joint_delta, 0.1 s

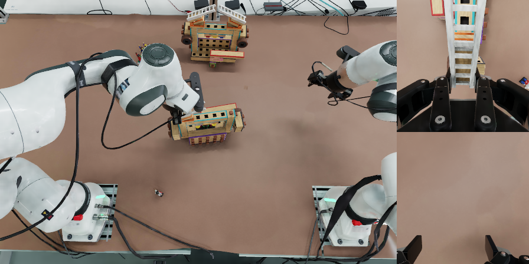R joints -92 66 109 -152 -75 112 95, 419 -410 202, 25 5 -97, -49 -86 -17, 88. L joints -36 -12 -16 -137 -5 128 31, 289 142 251, 1 -3 -100, -99 -17 0, 32. Camera -49 58 1044, 33 1 -95, 1 -100 -1

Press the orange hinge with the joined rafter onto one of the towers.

L500500500500500501500519
